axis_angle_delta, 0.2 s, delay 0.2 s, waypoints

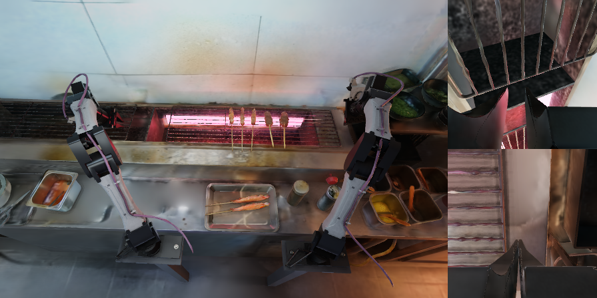R 513 -462 283, 53 -2 -85, 1 -100 3, 0. L 465 502 270, 41 2 -91, 91 1 41, 19. Camera -176 30 1063, 56 2 -83, 4 -100 0

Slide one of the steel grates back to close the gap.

right position: -0.2 0.0 -2.8; rotation: 0.41 0.91 0.03 2.7
left position: 0.0 0.0 -2.4; rotation: -0.57 0.82 0.00 1.7; gripper: 1.9
